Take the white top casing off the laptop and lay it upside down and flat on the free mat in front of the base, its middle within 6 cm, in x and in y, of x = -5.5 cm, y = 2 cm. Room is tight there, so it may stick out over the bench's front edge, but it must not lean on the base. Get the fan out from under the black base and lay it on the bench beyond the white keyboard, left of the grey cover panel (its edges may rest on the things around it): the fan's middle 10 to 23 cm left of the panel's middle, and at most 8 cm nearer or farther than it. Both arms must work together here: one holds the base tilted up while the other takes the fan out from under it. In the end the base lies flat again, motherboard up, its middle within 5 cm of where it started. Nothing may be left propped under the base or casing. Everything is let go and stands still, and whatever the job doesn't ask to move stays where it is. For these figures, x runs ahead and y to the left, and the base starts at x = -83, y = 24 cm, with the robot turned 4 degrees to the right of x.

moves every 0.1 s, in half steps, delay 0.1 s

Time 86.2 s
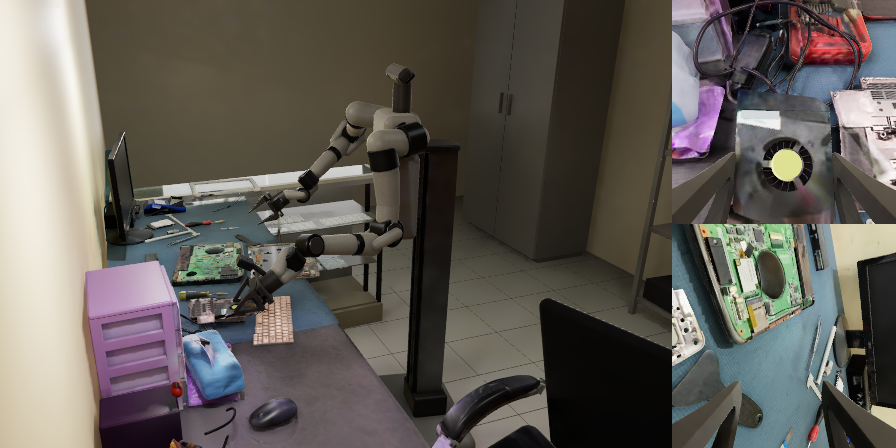C520 R426682760418550472446417512051e520613820 L433689600419556483479500598059e540658663

R518514517499502496500e521508509
R522524515499502492500
R530530515498502490500
R523518522497504491500
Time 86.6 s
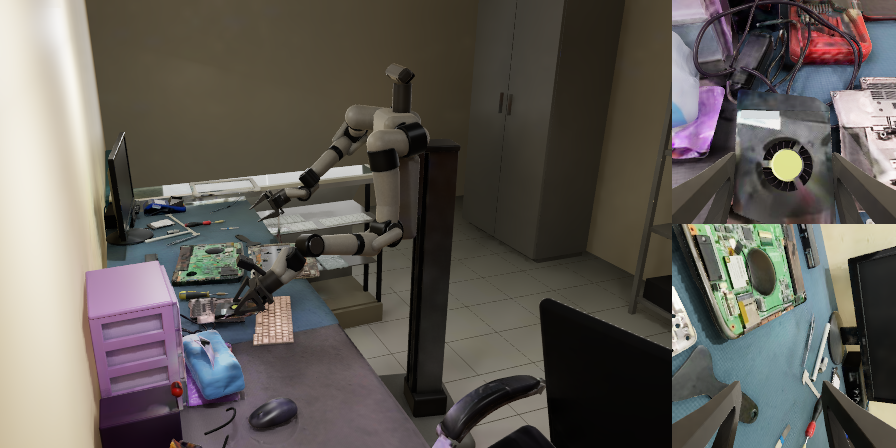C520 R427681763417549471446417515051e522613822 L433689600419556483479500598059e540658663

R519510521497504495500
R514512514e515504506
R513516510e514510504
R519526505501500492500
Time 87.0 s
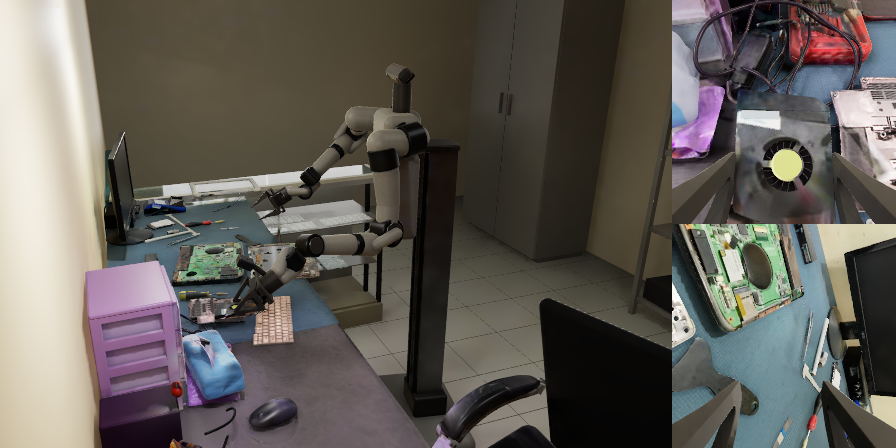C520 R427679764416546472448417518051e523612823 L433689600419556483479500598059e540658663

R521530505503500490500
R517526507503500492500
R515522506503500492500
R511516506
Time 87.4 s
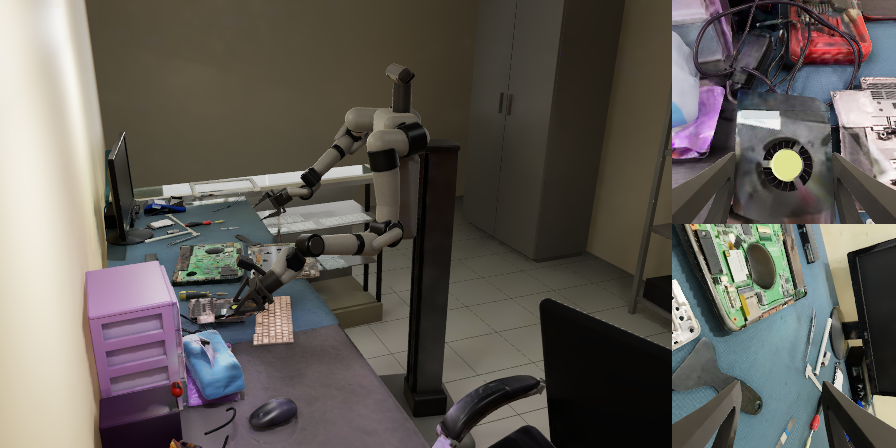C520 R428680764417548471446417518051e524613823 L433689600419556483479500598059e540658663

R505508505
R503504505
hold
hold
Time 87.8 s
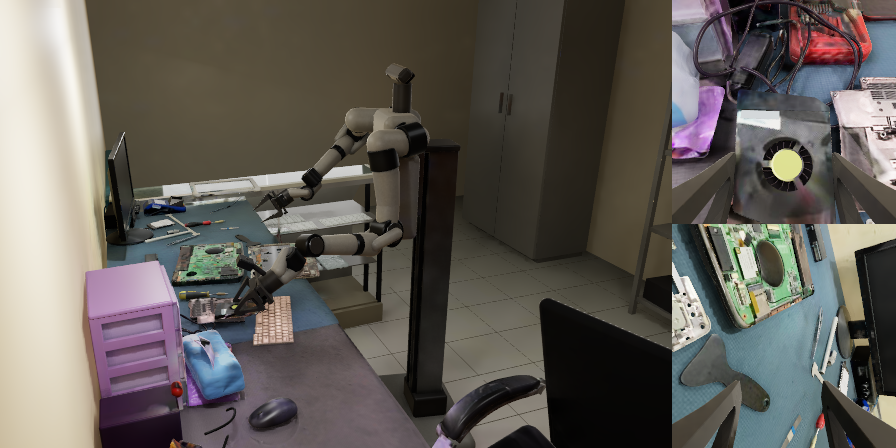C520 R429682765418549472445418517051e524613823 L433689600419556483479500598059e540658663

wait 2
L494504497500498500490
L489510492
L474518486500492502490
L463520478497490504490
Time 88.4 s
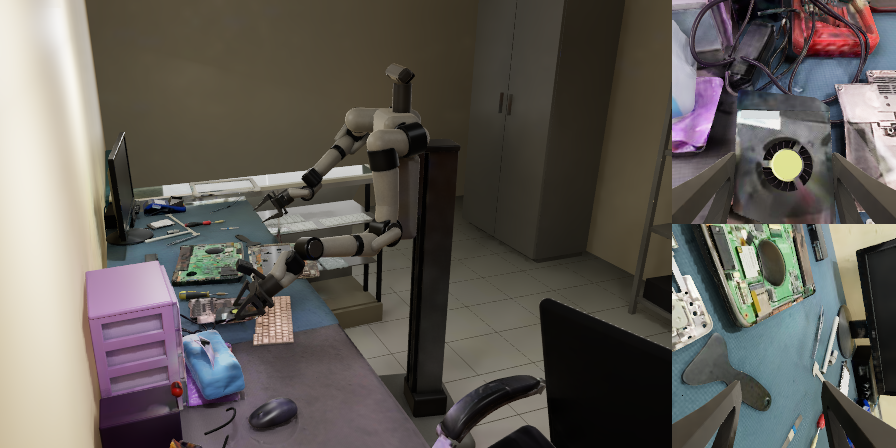C520 R429682765418549472445418517051e524613823 L433693599420558482477499597059e538658663

L461524480498490502490
L466522481498490502490
L474512484498492502490
L479510491498494502490
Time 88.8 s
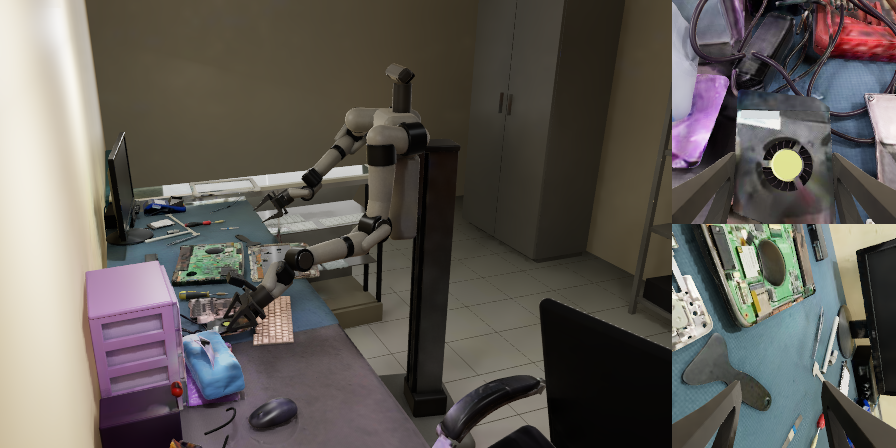C520 R429682765418549472445418517051e524613823 L427700595422558476470499595059e531655663

L485510492
L489512492498496502490
L493502495
L490496497
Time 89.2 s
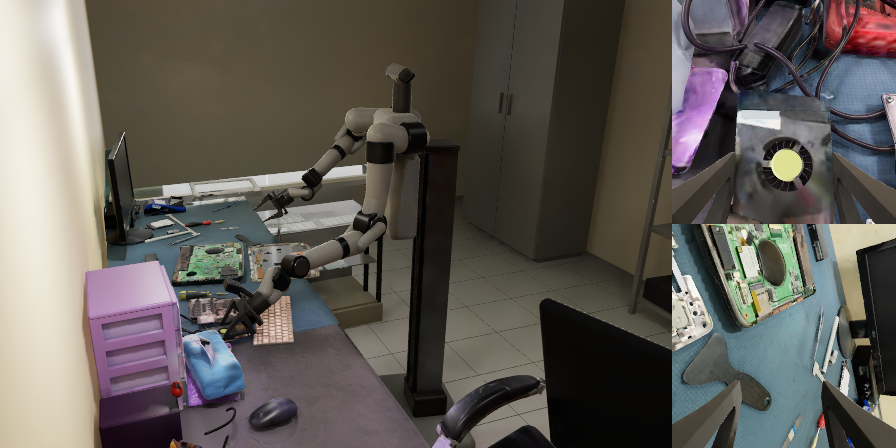C520 R429682765418549472445418517051e524613823 L426704594423558473466499594059e527652663

L492498497
L494500497
L497502495
L495500495
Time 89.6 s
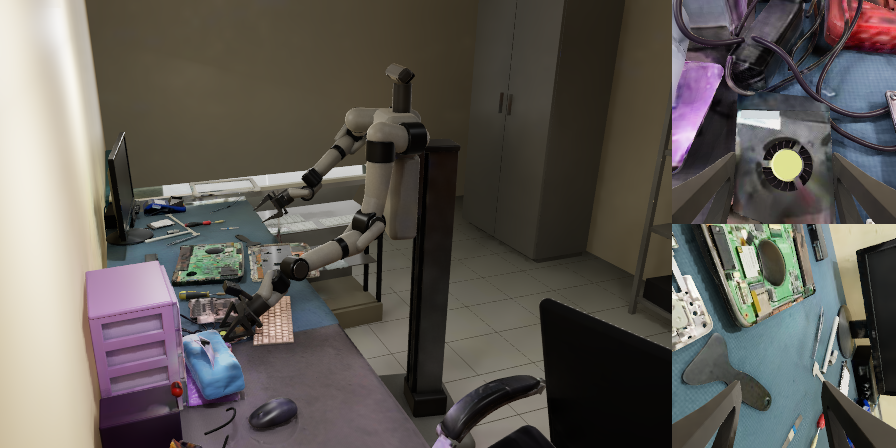C520 R429682765418549472445418517051e524613823 L425706594423557473466499594059e526652662

L495496495
L496498497
L498498498
L500500498
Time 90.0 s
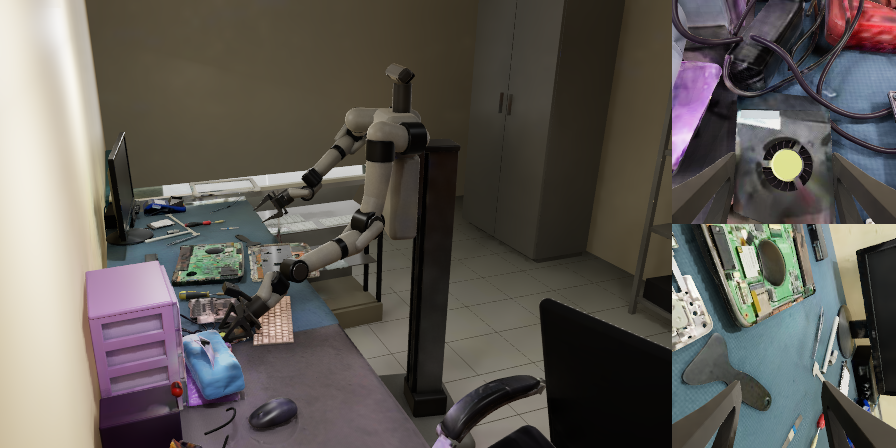C520 R429682765418549472445418517051e524613823 L425706594422557472466500594059e525651662

hold
hold
hold
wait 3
L500500500500500500508
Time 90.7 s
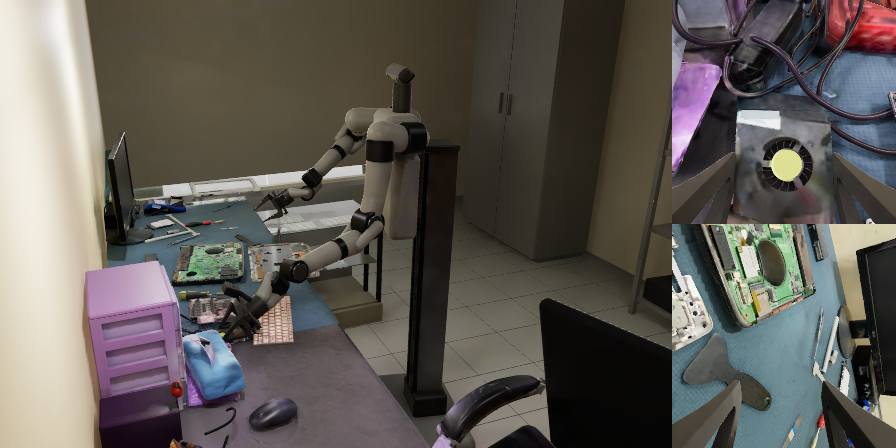C520 R429682765418549472445418517051e524613823 L424706594422556472466500594059e525651662

L502500502
L502494502500500500516
L502486502500500500515
L504472503500502500510
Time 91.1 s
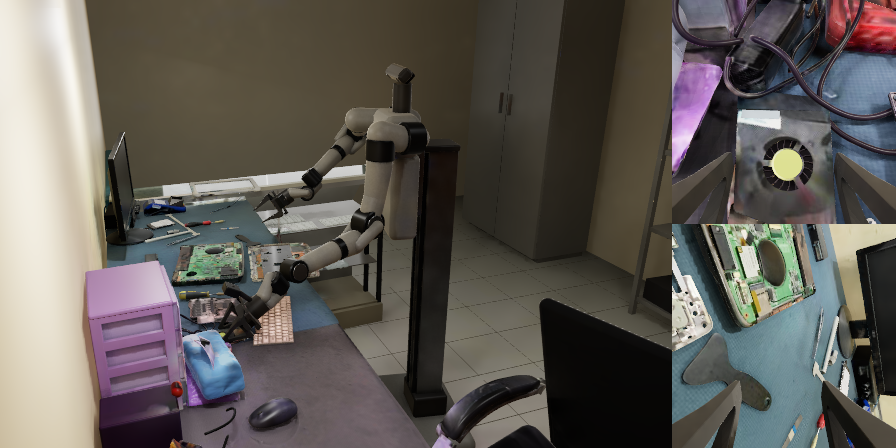C520 R429682765418549472445418517051e524613823 L425706594422556472466500594073e526652662

L505462505
L513444508500510500500
L520434513502516500500
L527432512500520500500
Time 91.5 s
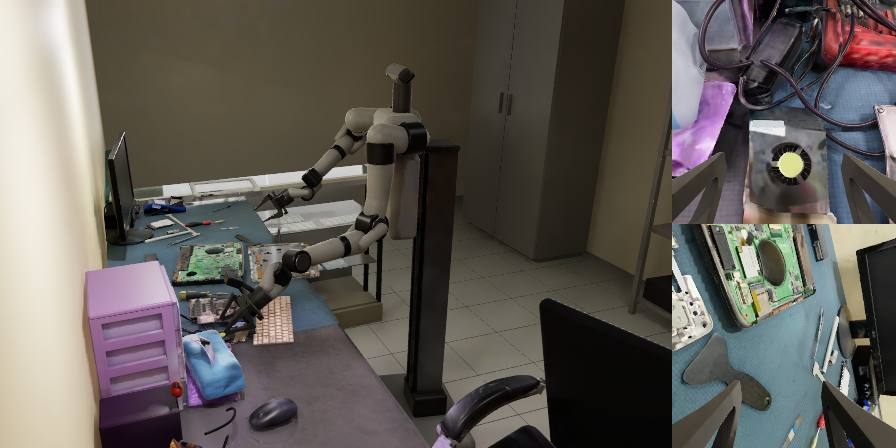C520 R429682765418549472445418517051e524613823 L427695594421556475470499595073e531654663

L528436512498522500500
L522454513500518498500
L514468512500512498500
L505484509500506500500
